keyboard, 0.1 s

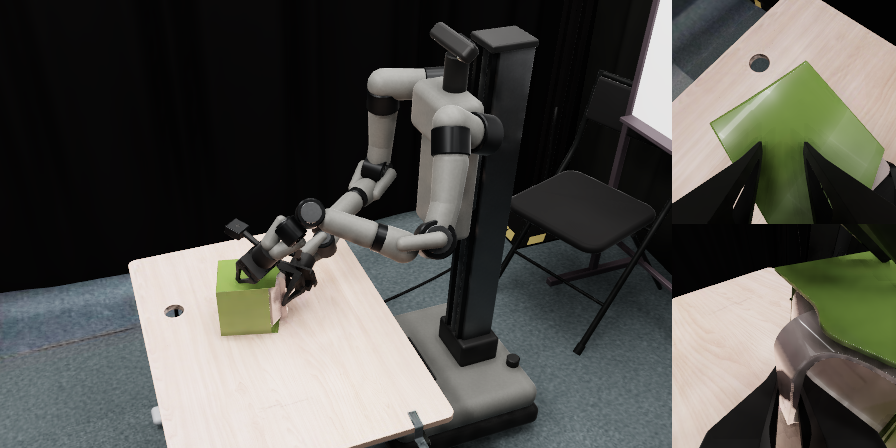R -132 1176 1389, -41 34 -84, -90 0 44, 14. L -215 1091 1384, -54 79 31, 51 1 86, 39. Camera 1245, 0 56 83, 100 0 0

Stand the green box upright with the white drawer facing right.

R> d5 x14 L> z2
